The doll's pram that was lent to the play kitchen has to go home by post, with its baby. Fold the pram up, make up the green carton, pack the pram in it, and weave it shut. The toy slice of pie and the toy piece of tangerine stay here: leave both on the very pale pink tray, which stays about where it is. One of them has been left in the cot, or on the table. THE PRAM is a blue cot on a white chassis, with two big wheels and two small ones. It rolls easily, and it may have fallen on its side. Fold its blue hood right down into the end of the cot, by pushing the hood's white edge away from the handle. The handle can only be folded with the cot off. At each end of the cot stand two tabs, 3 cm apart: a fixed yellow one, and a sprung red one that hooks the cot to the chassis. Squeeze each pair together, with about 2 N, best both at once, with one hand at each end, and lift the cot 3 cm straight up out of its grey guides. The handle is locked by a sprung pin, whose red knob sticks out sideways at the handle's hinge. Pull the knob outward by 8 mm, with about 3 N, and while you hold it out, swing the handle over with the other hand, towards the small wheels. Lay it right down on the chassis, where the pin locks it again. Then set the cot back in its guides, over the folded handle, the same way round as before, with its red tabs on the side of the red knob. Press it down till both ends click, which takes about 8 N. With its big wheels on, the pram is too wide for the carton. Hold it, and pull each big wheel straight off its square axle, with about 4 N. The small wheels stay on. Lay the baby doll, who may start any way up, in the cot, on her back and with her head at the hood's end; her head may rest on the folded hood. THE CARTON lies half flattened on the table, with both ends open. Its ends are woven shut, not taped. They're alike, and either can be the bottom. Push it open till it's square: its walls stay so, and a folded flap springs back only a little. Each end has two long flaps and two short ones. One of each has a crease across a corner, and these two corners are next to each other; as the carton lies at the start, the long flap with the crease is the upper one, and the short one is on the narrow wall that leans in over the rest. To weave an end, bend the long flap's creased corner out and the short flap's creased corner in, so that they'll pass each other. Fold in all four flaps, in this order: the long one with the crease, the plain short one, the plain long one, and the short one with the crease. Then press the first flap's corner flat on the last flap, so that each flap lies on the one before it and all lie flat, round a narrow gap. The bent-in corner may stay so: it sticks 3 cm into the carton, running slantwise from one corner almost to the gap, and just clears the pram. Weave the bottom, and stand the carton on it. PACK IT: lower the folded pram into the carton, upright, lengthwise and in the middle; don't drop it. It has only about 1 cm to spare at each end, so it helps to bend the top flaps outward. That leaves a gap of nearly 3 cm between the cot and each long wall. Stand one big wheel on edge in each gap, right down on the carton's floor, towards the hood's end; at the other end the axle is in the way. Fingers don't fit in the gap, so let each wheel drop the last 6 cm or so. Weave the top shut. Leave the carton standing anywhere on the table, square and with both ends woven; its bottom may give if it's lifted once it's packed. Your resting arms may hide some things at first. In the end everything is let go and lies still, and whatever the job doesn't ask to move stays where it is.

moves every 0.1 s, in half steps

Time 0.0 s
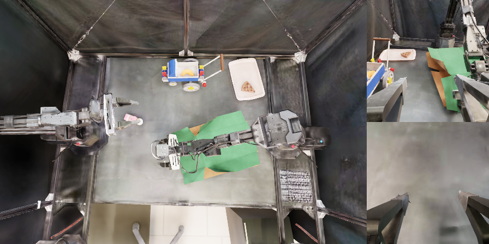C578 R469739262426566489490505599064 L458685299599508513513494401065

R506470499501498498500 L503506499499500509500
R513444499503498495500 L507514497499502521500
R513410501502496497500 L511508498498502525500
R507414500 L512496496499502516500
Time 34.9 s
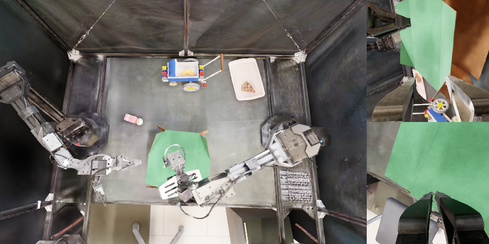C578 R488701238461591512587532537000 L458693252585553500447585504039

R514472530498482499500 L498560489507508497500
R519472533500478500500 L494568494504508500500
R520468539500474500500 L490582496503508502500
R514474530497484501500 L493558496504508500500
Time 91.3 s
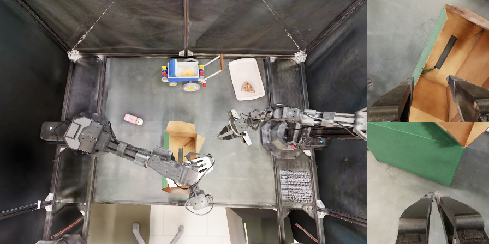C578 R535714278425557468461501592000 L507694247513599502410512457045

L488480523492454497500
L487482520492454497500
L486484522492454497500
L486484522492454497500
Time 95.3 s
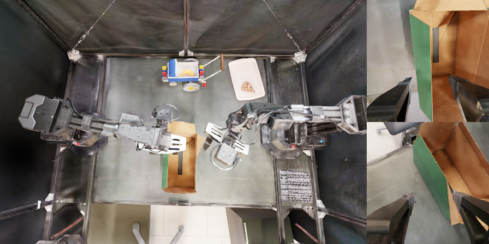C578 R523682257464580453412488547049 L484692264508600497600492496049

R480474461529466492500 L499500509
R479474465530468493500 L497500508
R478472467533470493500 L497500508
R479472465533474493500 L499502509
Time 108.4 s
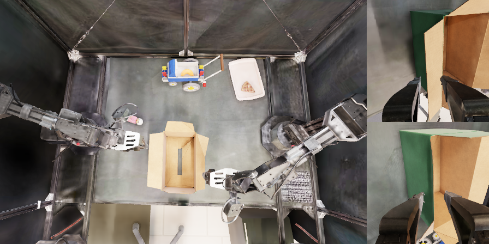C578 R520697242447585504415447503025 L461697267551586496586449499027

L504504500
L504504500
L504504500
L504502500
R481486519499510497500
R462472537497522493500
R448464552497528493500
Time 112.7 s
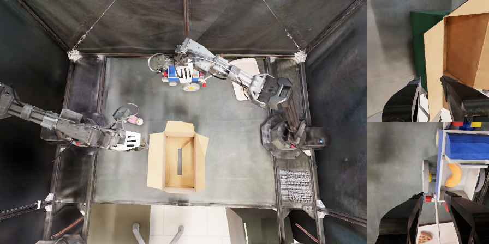C578 R502704346499600503493496600025 L461698267550586496586449498027

R516510541497510501500
R512506534497508501500
R507504526499506502500
R507498519
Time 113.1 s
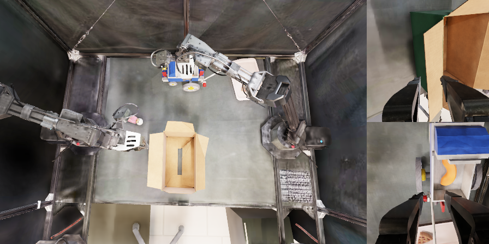C578 R503707350500600502497498600025 L461698267550586496586449498027

R503494514
R504500509
R505506508497502501500
R506510506
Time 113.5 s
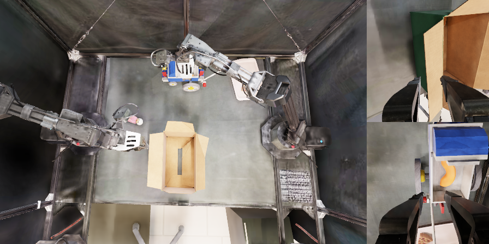C578 R503707350499600502498498600025 L461698267550586496586449498027

R506512506497500498500
R506512506
R507508507
R506500509
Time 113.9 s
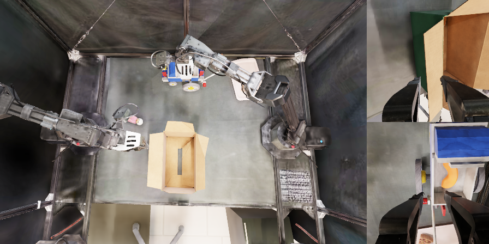C578 R503709350500600501498499600025 L461698267550586496586449498027

R506498509
R505498508
R506498509
R506496509
R506496509
R505496508
R506498506
R506498506
R506498506
R506498506
R506498506
R506496506
R506498506
R506498506
R505496508
R505496508
R504496505
R502496504
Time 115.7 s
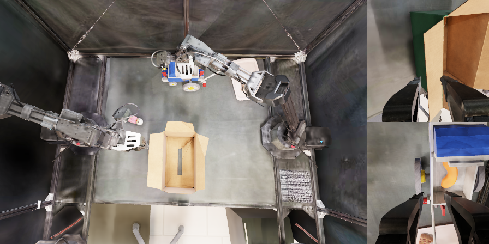C578 R503710350500600501498499600025 L461698267550586496586449498027

R502496504
R502496504
R502496504
R502496504
R502496504
R498524503
R493552500
R493560500
R497556498498502499500
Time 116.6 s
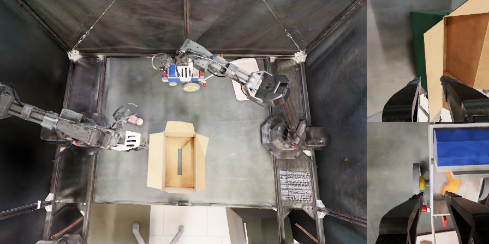C578 R503717351500600501498499600025 L461698267550586496586449498027

R498548499
R499542497
R500526500
R499514497
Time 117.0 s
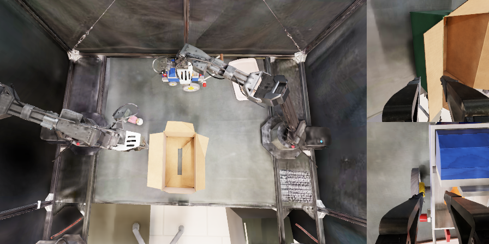C578 R503723351501600501499499600025 L461698267550586496586449498027

R500504500500500500474
R499502497500500500474
R501502498500500500488
hold
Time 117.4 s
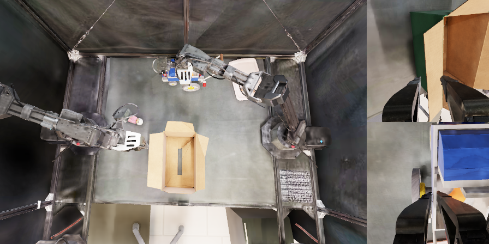C578 R502724351500600501499499600003 L461698267550586496586449498027

hold
hold
R497474493
R499442490501500503497
R507450464501502503497
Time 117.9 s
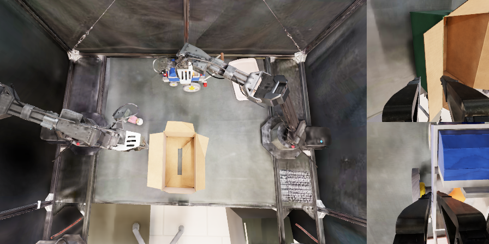C578 R504722350502600499499501600003 L461698267550586496586449498027

R513466439
R510470440502500504497
R508472432
R511476434502500504497
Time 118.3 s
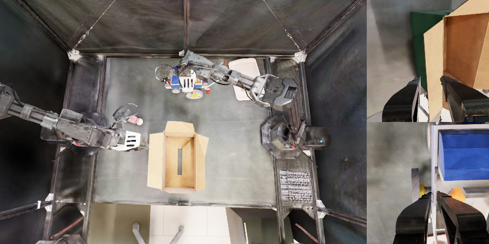C578 R507721339504600499501501600003 L461698267550586496586449498027

R509474444504502505497
R506480449503500507497
R507488459504500505497
R505490465
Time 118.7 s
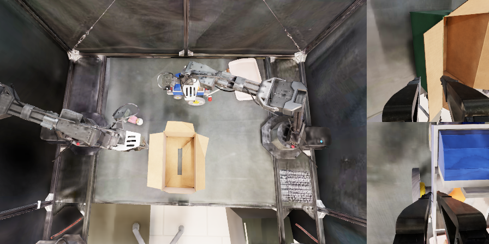C578 R509722332503600499502501600003 L461698267550586496586449498027

R503488476
R499490483
R498496492
R495500492
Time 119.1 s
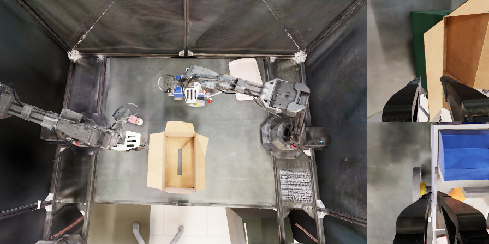C578 R509723330502600500502500600003 L461698267550586496586449498027

R497504493
R500508493
R503510492
R503506492
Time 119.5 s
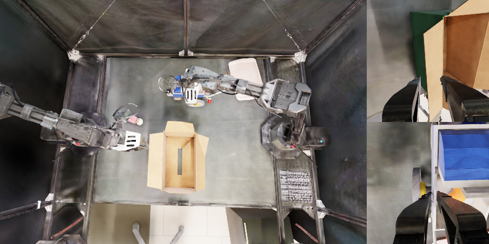C578 R509724330500600501502499600003 L461698267550586496586449498027

R503508492
R504508493
R503506495
R505506492
R505504492
R505504492
R503504492
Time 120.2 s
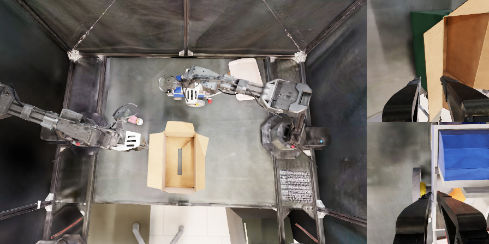C578 R509724330500600501502499600003 L461698267550586496586449498027

R503504492
R503504492
R503504492
R503502492
R503504492
R503504492
R504504493
R503504492
R503504492
R503502492
R501504491
R503504492498500499521
R503504492498500499521
R500500493500498500515
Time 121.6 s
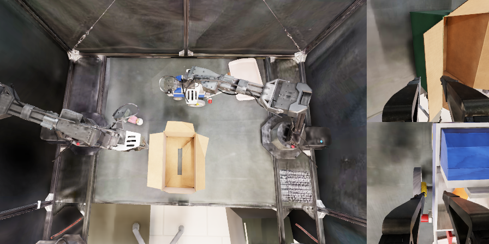C578 R510724329501600501502499600022 L461698267550586496586449498027

R499500494
R499500494
R499500494
R499498494
R499464502501500503500
R500428504
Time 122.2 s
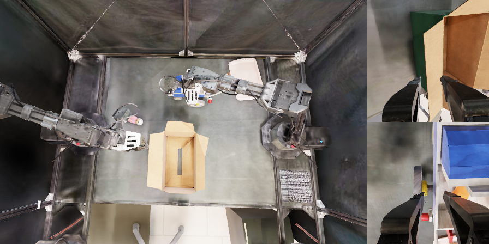C578 R510723329502600500502500600023 L461698267550586496586449498027

R503426521501500510505
R509442534501500517505
R511462538501500517500
R514474537501502513505
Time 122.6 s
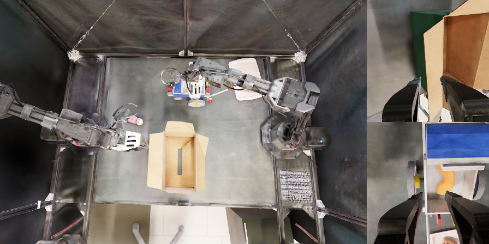C578 R511716334495600500502500600028 L461698267550586496586449498027

R509480527501500510500
R506482520501500510500
R506482520501500510500
R507484519501500510500
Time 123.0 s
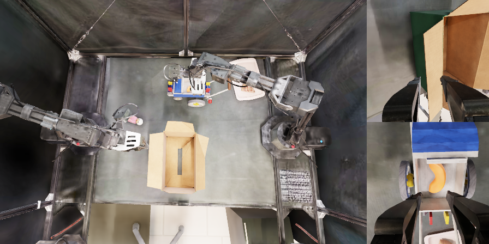C578 R512715337491600500502500600031 L461698267550586496586449498026

R507482519501500510500
R505486515501500506500
R504486509
R502488504
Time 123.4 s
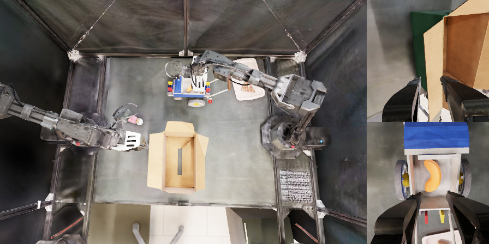C578 R513714339489599500503501600031 L461698267550586496586449498026

R500486504502498504500
R496486502
R496484502
R499486502
R498482503
R498484503
R496484502
R498484503
R498484503
R498484503
R498486503
R498484503
R498484503
R498484503
R496484502
R498484503
R497488501
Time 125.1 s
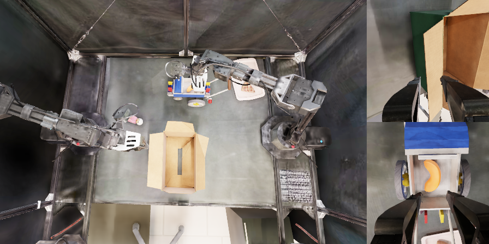C578 R513714339488599500502500600031 L461698267550586496586449498026

R498488503
R498488503
R499488502
R498488503
R498488503
R497488501
R497488501
R498488503
R497488501
R498490503
R492498505502502501500
R487506509503506499500
R486520507502508497500
R487532506500510496500
R490526501500506496500
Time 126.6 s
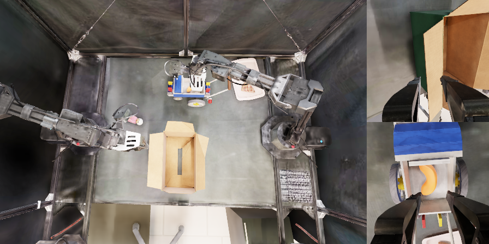C578 R512716340490600502507499600031 L461698267550586496586449498026

R489514498
R492524497
R494538494499500497500
R497550493
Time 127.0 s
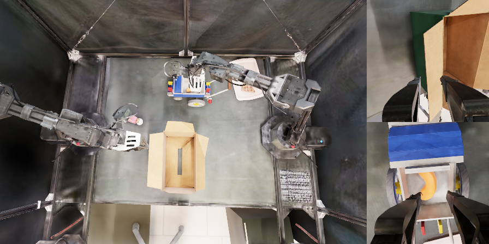C578 R511719341490600502508498600031 L461698267550586496586449498026

R496554491
R494552491
R494550491
R497536493
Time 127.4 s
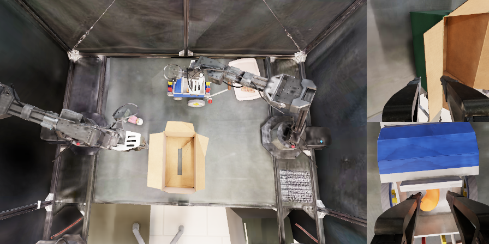C578 R511726341491600502508498600031 L461698267550586496586449498026

R500524493
R502516494497500498476
R500514496497500498476
R500512496498500496487
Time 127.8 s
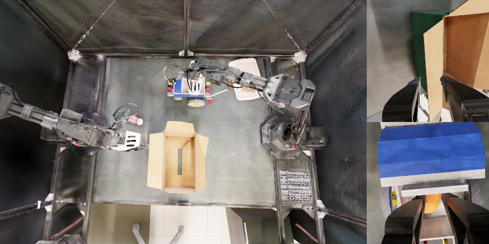C578 R510727340491600502508499600018 L461698267550586496586449498026

R500512496498500499490
R500512496499500497491
R500512496499500497491
R498482496498500499490
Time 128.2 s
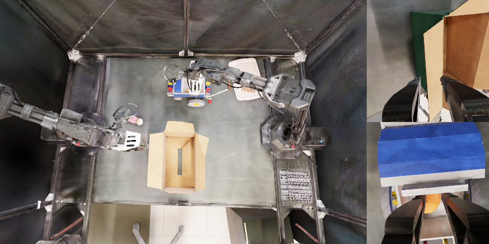C578 R511727340491600502508499600018 L461698267550586496586449498026

R495446497499500502490
R494424498
R493412500
R496412500
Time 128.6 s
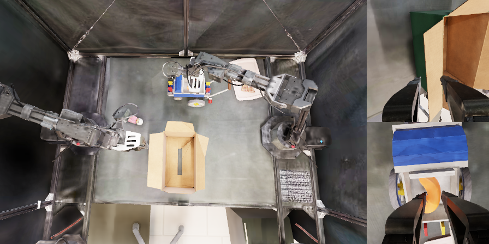C578 R511717340492600501507500600017 L461698267550586496586449498026

R496410500
R496438500
R497462498
R498486499502500501490
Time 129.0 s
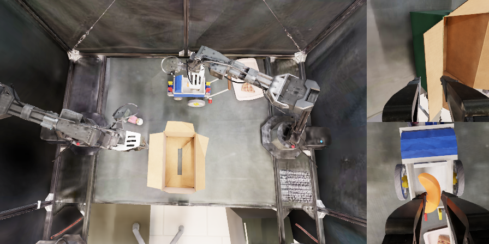C578 R511710340492600501507500600017 L461698267550586496586449498026

R500496500
R500500500500500500490
hold
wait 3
R519500522500498500490 L512496508506508499500
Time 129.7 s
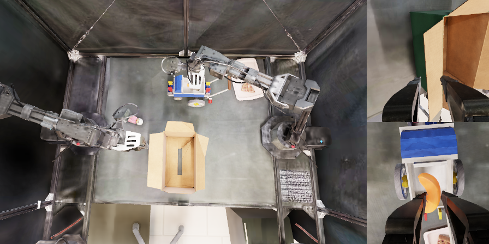C578 R511710340492600501507500600017 L461698267550586496586449497026

R540502545500494500490 L523488512510518499500
R554502563500492500490 L533484519512524500500
R543498551 L525486516507514500500
R541498547500496500490 L524484518506514499500
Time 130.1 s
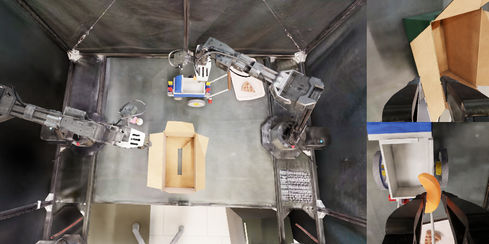C578 R518711349493600500503500600017 L465696269550587495585450483026

R544498547500490500490 L526482519508520498500
R552500557502490501490 L532478525510522499500
R543498544 L524484518506514499500
R546498539499496502490 L523486520506514499500
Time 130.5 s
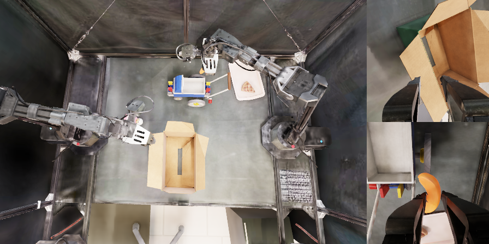C578 R525712357493600500498500600017 L469694272549587494582451470026

R555500537499492502490 L528482523509520496500
R565502544499490502490 L533478530509522496500
R577502542502492501490 L534478532509522496500
R583504529500492500490 L534476532510522495500
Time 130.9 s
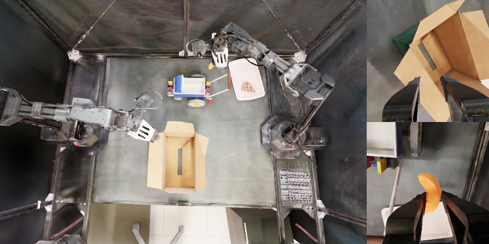C578 R537713364493600499491501600016 L474691277549587492575453454026

R582504519500492500490 L533476533510524495500
R585506509500492500490 L532476535510524492500
R585510497500492500490 L533476538510524492500
R585512490499492502490 L533476538510522492500
